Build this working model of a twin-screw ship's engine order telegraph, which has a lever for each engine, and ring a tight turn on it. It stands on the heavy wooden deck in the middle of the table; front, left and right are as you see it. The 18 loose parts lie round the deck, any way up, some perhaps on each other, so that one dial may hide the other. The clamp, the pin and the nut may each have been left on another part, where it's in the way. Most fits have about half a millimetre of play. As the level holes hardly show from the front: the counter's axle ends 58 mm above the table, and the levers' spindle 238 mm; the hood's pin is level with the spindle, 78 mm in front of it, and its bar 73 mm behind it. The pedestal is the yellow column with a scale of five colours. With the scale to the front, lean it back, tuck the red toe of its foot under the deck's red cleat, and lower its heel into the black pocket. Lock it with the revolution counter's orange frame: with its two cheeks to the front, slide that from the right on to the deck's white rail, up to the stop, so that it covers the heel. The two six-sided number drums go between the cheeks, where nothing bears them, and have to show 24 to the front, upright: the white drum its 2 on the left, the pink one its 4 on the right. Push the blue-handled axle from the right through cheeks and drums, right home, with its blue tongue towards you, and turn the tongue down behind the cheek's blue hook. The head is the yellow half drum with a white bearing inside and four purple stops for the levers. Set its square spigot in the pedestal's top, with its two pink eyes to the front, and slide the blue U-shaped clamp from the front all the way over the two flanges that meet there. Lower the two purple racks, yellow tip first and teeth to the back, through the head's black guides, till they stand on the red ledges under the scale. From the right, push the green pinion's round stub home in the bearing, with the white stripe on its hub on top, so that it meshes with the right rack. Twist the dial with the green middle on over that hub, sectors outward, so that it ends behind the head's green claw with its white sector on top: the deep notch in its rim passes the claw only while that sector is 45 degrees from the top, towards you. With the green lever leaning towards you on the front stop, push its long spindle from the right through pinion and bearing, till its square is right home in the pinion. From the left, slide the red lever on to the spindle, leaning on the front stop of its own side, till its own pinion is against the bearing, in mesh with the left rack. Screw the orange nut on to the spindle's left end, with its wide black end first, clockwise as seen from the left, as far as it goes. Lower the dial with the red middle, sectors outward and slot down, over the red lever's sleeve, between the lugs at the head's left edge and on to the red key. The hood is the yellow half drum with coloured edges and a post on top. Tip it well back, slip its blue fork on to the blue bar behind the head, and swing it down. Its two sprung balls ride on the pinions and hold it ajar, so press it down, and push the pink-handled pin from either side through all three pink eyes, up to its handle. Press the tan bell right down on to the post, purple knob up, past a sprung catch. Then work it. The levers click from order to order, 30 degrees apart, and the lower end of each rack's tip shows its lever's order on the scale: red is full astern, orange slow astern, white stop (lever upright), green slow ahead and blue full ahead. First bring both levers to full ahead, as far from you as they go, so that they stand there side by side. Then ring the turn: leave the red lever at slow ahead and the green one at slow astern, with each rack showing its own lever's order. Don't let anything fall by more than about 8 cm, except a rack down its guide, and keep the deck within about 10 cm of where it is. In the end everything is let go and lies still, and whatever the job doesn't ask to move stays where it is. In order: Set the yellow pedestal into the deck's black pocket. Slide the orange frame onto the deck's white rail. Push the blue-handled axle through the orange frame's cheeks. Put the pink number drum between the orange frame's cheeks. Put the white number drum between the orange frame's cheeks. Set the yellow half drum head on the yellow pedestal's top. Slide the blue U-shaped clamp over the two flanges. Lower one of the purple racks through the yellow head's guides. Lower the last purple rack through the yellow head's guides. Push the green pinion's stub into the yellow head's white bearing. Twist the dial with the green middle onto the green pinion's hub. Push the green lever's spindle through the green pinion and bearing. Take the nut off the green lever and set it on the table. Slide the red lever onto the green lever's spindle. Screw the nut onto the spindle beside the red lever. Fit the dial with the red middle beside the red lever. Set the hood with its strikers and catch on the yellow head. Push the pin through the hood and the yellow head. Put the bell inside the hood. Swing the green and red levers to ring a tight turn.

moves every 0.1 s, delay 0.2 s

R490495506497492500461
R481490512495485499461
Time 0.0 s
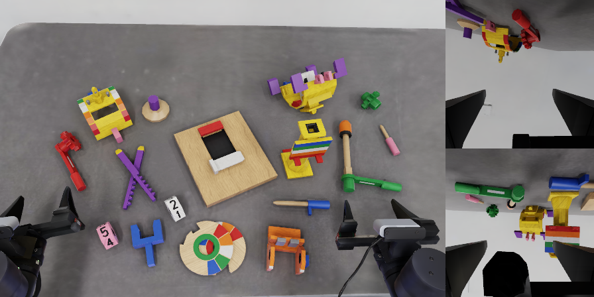C560 R573651312499532595400502498087 L421646312491523597403520486087

R476484519498479499474
R477482523501478498493
R479488524501477498500
R481489525503476499500
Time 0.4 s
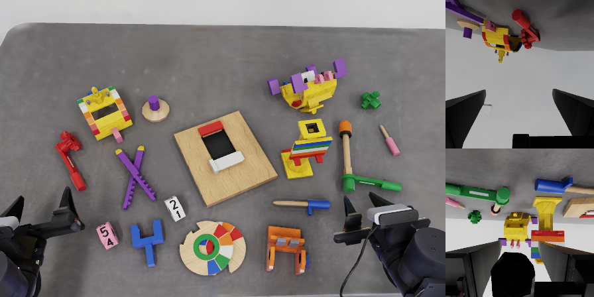C560 R567652316483541590402501481049 L421646312491523597403520486087

R485493525505476501500
R486495525506476502500
R488498524507477504500
R490502524508478505500
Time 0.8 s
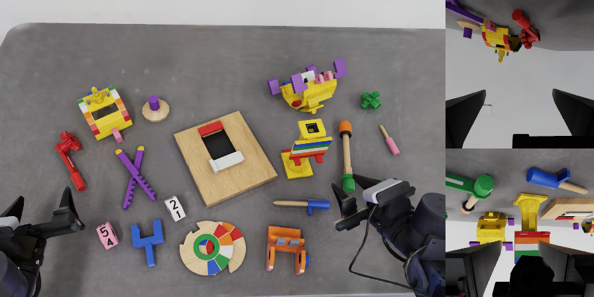C560 R562653324459543581411499455049 L421646312491523597403520486087

R490507523508478506500
R489508522508480505500
R491504515507486503500
R491503511505490502500
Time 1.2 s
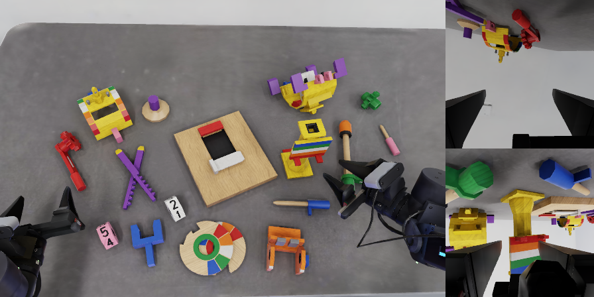C560 R559656332439536571423495436049 L421646312491523597403520486087

R490505510504492501500
R490507510503493501500
R492505509502494500500
R493503507502495500500
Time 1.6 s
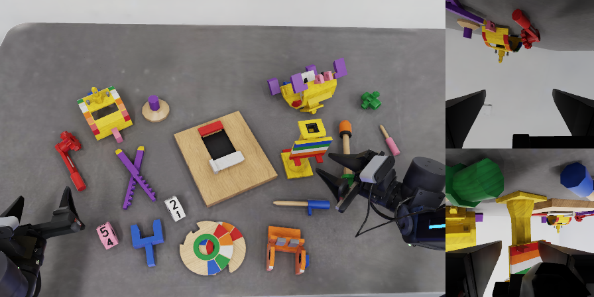C560 R555660337428530563434496425049 L421646312491523597403520486087

R494504505501495501500
R494504504501496501500
R494503505502496501500
R494503506502496501500
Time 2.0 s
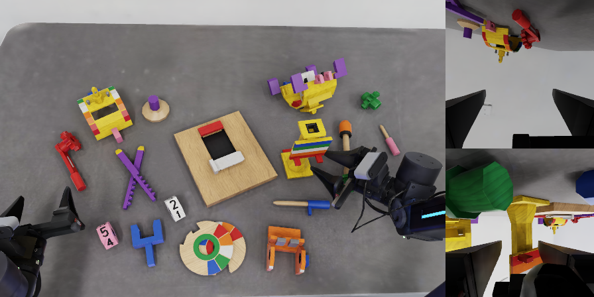C560 R553662339425529560437497422049 L421646312491523597403520486087

R496502504501497501500
R497500502
R498500501
R498500501
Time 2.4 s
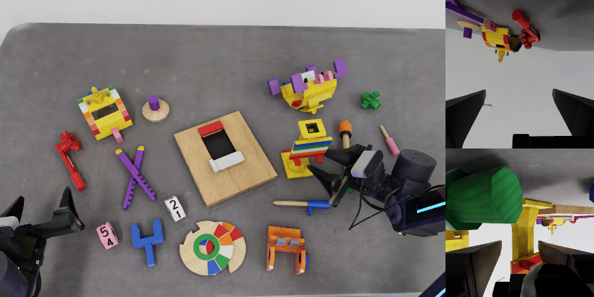C560 R552663341423528558439498421049 L421646312491523597403520486087

R498500500
R498500500
hold
hold
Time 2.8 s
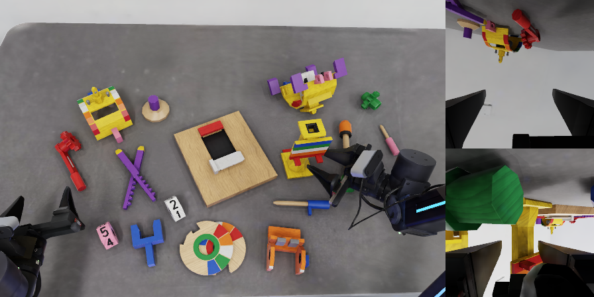C560 R552663341423528558440498420049 L421646312491523597403520486087

hold
hold
R492501504
R485503507
R484504510
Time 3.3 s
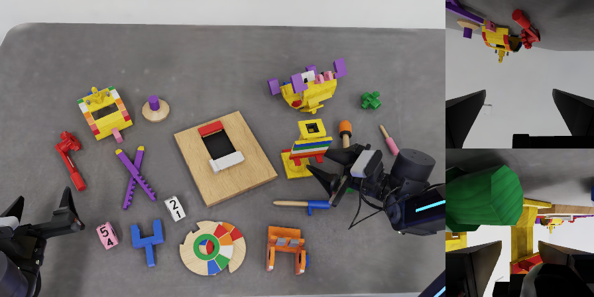C560 R551663341422527557441498420049 L421646312491523597403520486087

R488504512
R491504511
R493503509
R497502506
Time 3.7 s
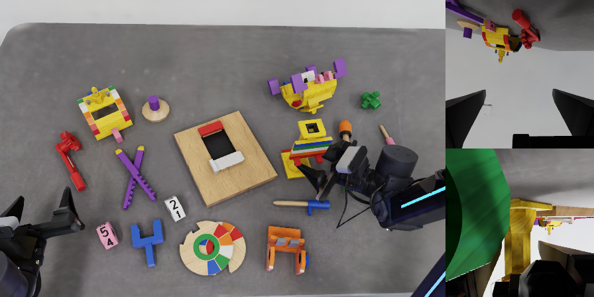C560 R545664343421527556442498419049 L421646312491523597403520486087

R501501503
R502501502499501499460
R502501502499501499460
R502501501499501499465
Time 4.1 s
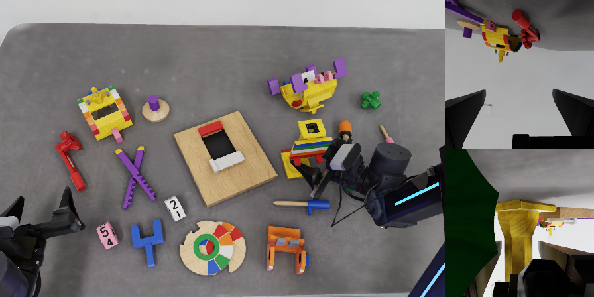C560 R543665345422527556441498419042 L421646312491523597403520486087

R502501500500501500468
R502501501500501500468
R502500501500501500468
R501493501
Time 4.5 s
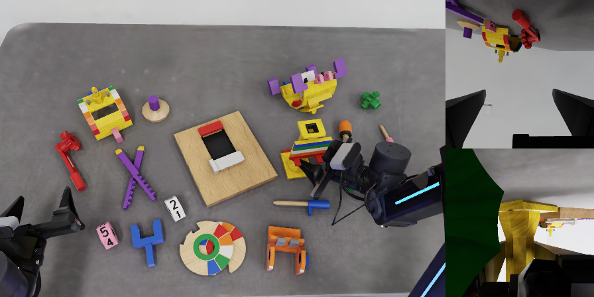C560 R543665346422528556442498419033 L421646312491523597403520486087

R501486500
R500475500
R498466499
R498475500
